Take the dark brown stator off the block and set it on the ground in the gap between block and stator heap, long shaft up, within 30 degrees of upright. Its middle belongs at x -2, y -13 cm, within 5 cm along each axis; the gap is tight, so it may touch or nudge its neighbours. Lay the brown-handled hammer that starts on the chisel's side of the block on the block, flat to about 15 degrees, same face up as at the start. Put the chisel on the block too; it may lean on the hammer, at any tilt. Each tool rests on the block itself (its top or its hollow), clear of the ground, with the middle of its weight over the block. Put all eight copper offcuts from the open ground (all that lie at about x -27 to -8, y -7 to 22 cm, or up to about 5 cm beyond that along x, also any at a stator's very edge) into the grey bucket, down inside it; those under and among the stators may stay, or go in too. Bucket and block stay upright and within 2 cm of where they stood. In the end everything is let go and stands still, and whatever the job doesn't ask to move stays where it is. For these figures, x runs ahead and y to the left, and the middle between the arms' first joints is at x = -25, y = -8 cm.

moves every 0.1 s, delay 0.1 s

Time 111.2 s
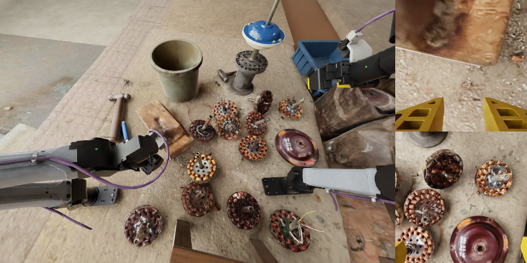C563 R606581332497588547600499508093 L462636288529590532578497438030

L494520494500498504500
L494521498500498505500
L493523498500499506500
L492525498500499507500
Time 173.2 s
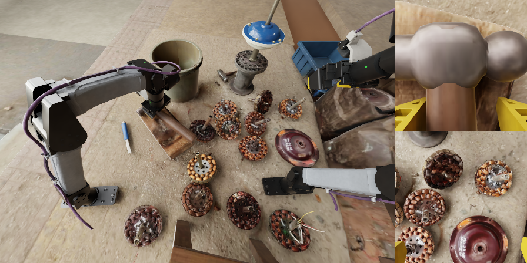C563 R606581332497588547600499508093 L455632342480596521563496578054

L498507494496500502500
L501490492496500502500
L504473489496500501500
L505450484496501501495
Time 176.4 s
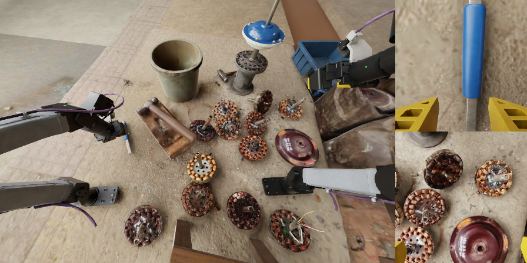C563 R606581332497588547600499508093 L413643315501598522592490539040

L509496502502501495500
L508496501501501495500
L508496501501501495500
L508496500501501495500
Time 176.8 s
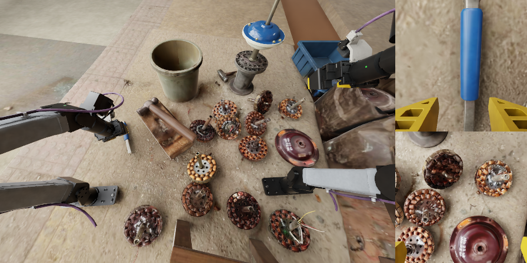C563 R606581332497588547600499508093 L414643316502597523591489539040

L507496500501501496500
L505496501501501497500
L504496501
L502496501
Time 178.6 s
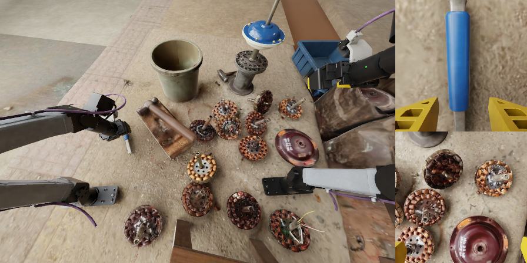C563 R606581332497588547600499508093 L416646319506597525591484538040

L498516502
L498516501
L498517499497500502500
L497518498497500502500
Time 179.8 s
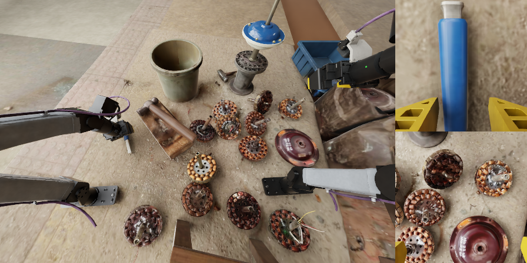C563 R606581332497588547600499508093 L416651321507596526591484537040

L498506497
L499502499
hold
hold
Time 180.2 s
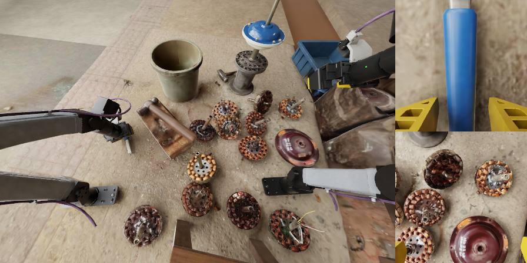C563 R606581332497588547600499508093 L416653320506597524592485537040

hold
hold
L500500500500500500461
L500500500500500500461
L500500500500500500478
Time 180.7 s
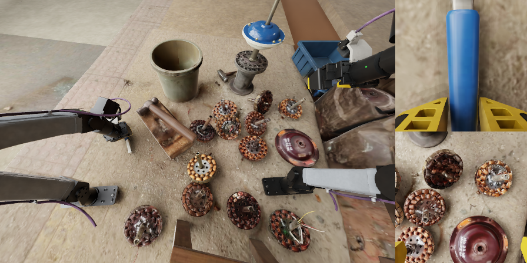C563 R606581332497588547600499508093 L415653320505597524592486538023

L500499500500500500478
L500499500500500500478
L500486500
L500473500
L503450501
L506428503
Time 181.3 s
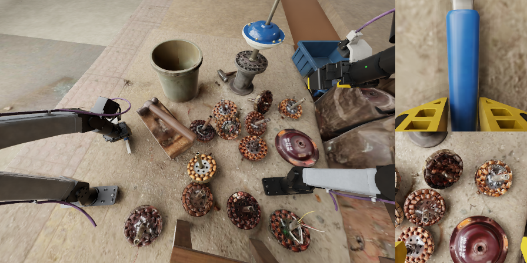C563 R606581332497588547600499508093 L415653319505597523592486538023

L515413506504499498490
L521411501502497498490
L531420492499496498490
L536427486496494498490
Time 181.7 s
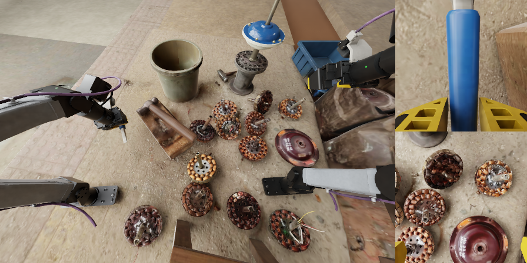C563 R606581332497588547600499508093 L420629324507596526592483536023

L537441485496490500490
L537453488496487503490
L536476490496483506490
L535489492497479508490
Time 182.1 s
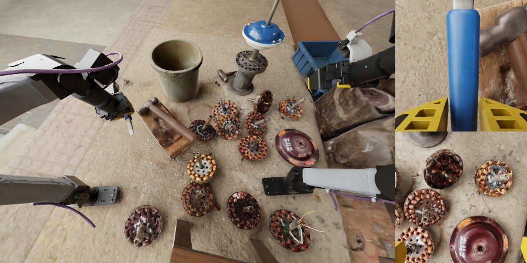C563 R606581332497588547600499508093 L436611323510596525590481539023

L531495494499477509490
L526503497501479506490
L520506498503481504490
L514508498504484502490
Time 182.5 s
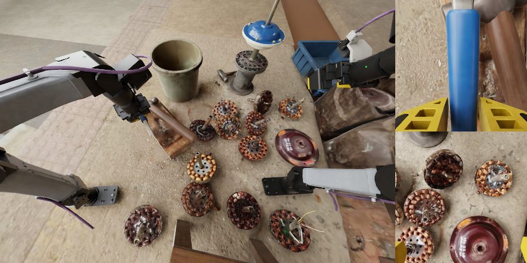C563 R606581332497588547600499508093 L449613321501598521585488552023

L513507501505487501490
L511505502505490501490
L510505503505492501490
L508505502505494501490
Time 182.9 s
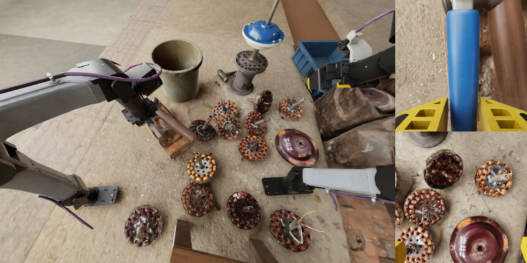C563 R606581332497588547600499508093 L453617320498598520579489560023

L507505501504495501490
L506504501504495501490
L506504502504496502490
L506504501504496502490
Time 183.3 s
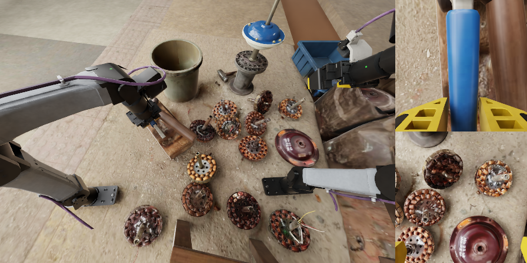C563 R606581332497588547600499508093 L456619320499598521577488562023

L506504501504496502490
L503502501504497502490
L501499501504497502490
L499498501504497502490
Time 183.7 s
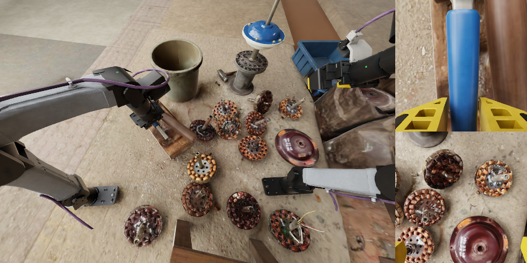C563 R606581332497588547600499508093 L457622320499598521576487563023

L499497501504498502490
L499497501504498502490
L499496501504498502490
L499496501504498502490
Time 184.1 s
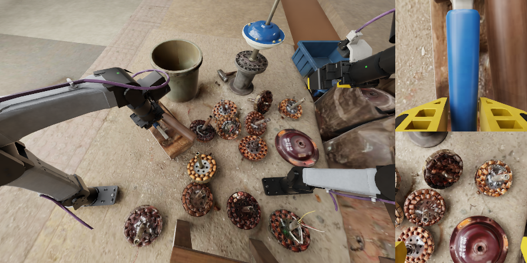C563 R606581332497588547600499508093 L458622320498598522576487564023

L499496501503499502490
L499497501
L499497501
L499498500
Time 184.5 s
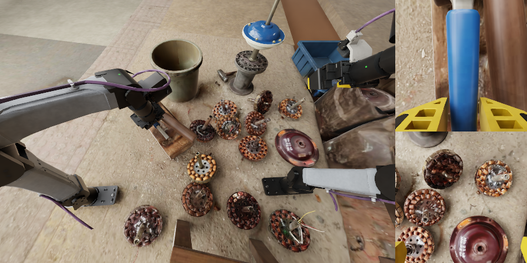C563 R606581332497588547600499508093 L457622320496597524575487564023

L500498500
L500498499
L500498499
L501498500
L501498500
L501498500
L501498500
L501498500
L501498500
L501498500
L501498500
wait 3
L500507500
L500514500
L499515500
L498518499
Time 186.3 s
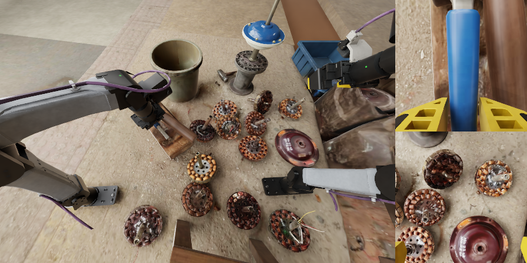C563 R606581332497588547600499508093 L457623321496597525575487564023

L499518500
L499519500
L499514500
L500513500
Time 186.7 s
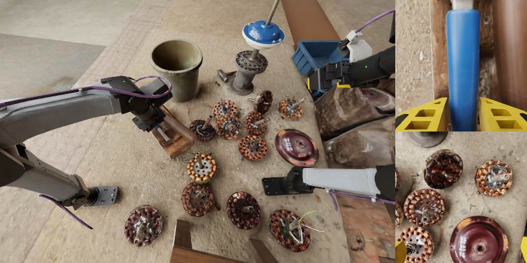C563 R606581332497588547600499508093 L457627320496597525575487564023

L499513500
L498515499
L498516498
L498516499
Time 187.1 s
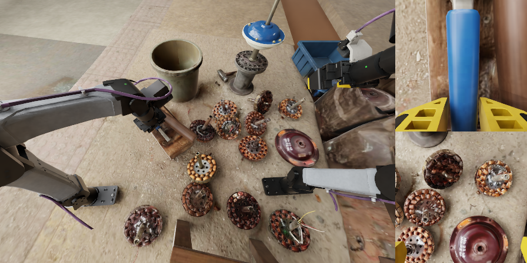C563 R606581332497588547600499508093 L458628321497597525575486564023

L498515499
L498513499
L498512499
L497511499
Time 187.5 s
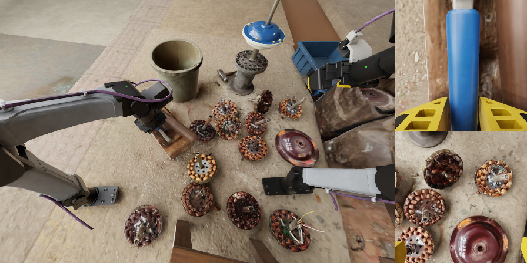C563 R606581332497588547600499508093 L458630321497597526575485564023

L497511498
L497511498
L496511498
L497510498
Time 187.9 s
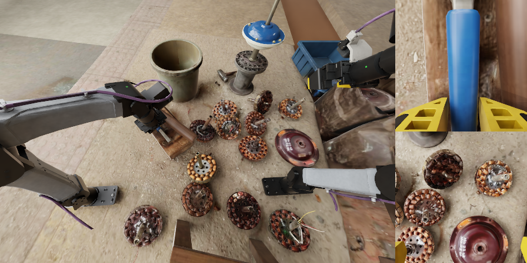C563 R606581332497588547600499508093 L458630321497597526575485564023

L498508499
L498508499
L498507499
L498507499
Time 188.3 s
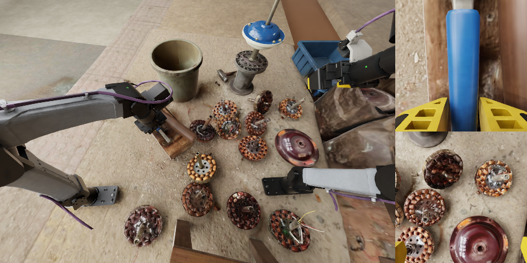C563 R606581332497588547600499508093 L458631321497596526575485564023

L498507498
L498507498498500500514
L498507498498500500507
L498507498498500500506
L500503499
L500502499
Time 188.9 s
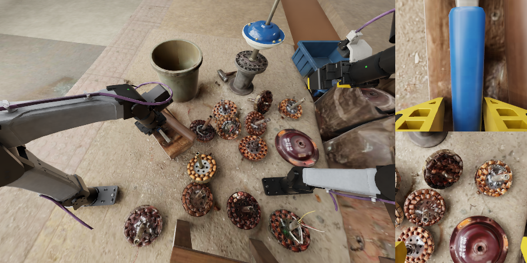C563 R606581332497588547600499508093 L457632320497597526575485564030

L500502499
L500502499
L501485495
L501469492
L499447486499500500531
L493432479499499500531
L485444473498499501516
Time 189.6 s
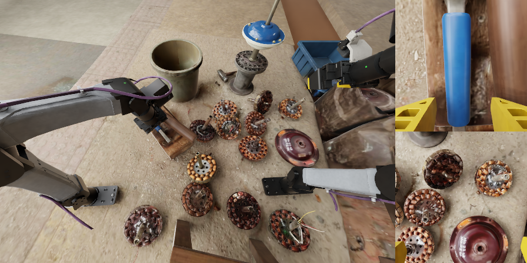C563 R606581332497588547600499508093 L459625321498597526575484564052

L479460470
L477477473498499502500
L480485477
L483490479
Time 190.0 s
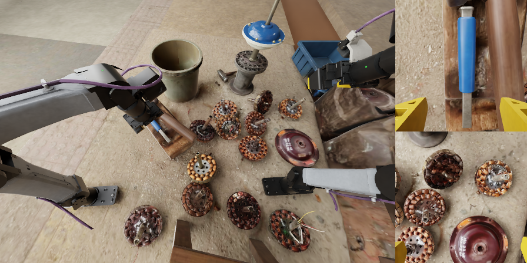C563 R606581332497588547600499508093 L455614316498596526575484564060

L485490481
L487490484
L487489484
L487490484
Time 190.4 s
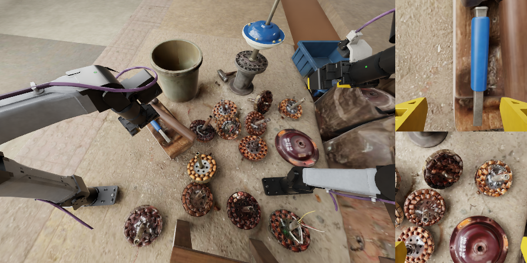C563 R606581332497588547600499508093 L453614314497597525576485564060

L488490485
L490491486
L492491488
L493492489
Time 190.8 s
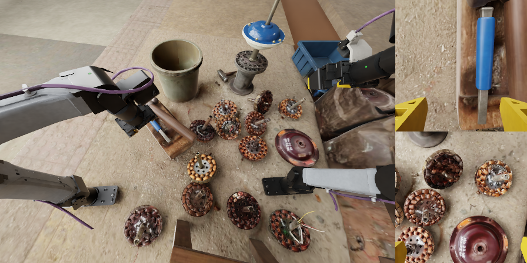C563 R606581332497588547600499508093 L451614312497597525576485564060

L493492489
L493492489
L494492491
L496495494
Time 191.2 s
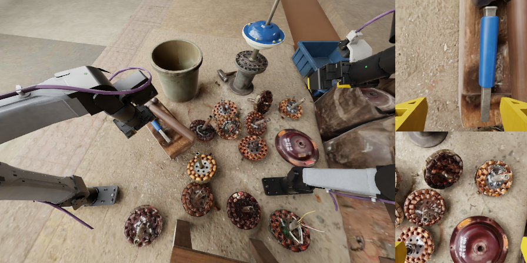C563 R606581332497588547600499508093 L450612311498597525576485564060

L498499497
hold
hold
hold
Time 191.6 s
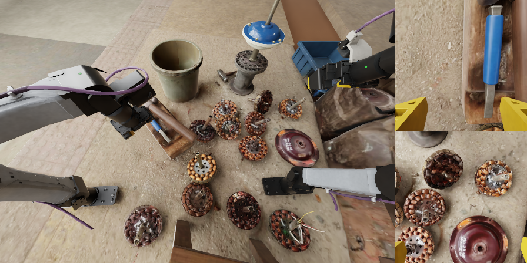C563 R606581332497588547600499508093 L449611309497597525575486564060

hold
hold
hold
hold
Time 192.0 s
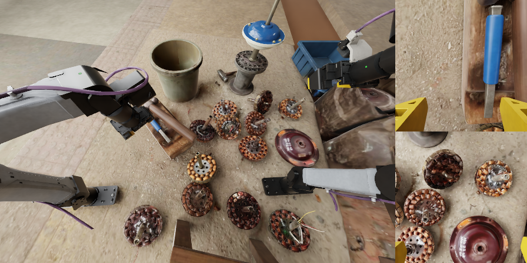C563 R606581332497588547600499508093 L449611309497597525575486564060

hold
hold
hold
hold
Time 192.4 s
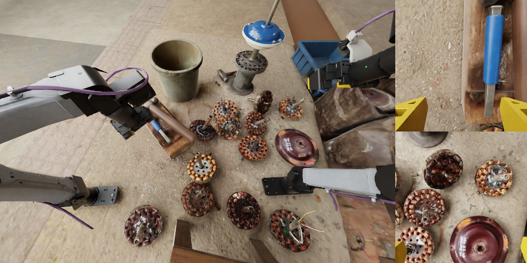C563 R606581332497588547600499508093 L449611309497597525575486564060

hold
hold
hold
hold
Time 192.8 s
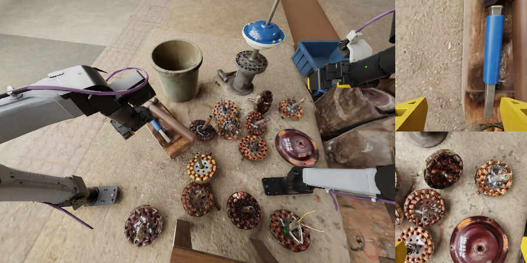C563 R606581332497588547600499508093 L449611309497597525575486564060

done
